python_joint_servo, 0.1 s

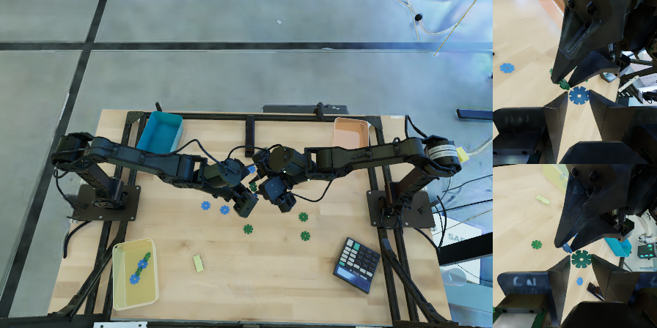R joints 0 93 66 -17 0 -47, 12 -7 184, 1 71 -70, 70 49 51, 31. L joints -3 93 67 -18 -3 -46, -25 8 185, 0 -71 -71, -71 -49 50, 31. Camera -305 16 1027, 42 1 -91, 2 -100 0
right.servo_j([-0.004, 1.631, 1.152, -0.290, -0.007, -0.813])
right.gripper.move(0.031)
left.servo_j([-0.046, 1.618, 1.161, -0.316, -0.051, -0.808])
left.gripper.move(0.031)

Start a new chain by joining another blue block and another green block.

right.servo_j([0.002, 1.627, 1.146, -0.286, -0.002, -0.805])
right.gripper.move(0.026)
left.gripper.move(0.026)
